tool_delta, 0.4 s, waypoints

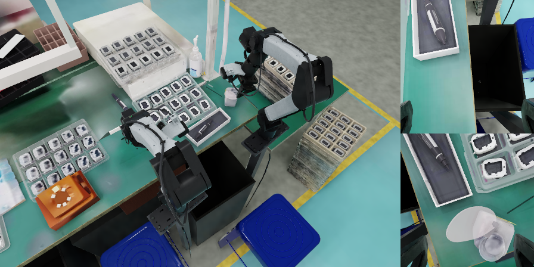R 141 761 712, -40 92 -7, -33 -7 94, 79. L -83 793 464, 52 79 32, 53 0 -85, 97. Camera 912, 0 84 54, 100 0 0

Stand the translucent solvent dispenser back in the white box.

R433515483484535534501 L500500500500500500501
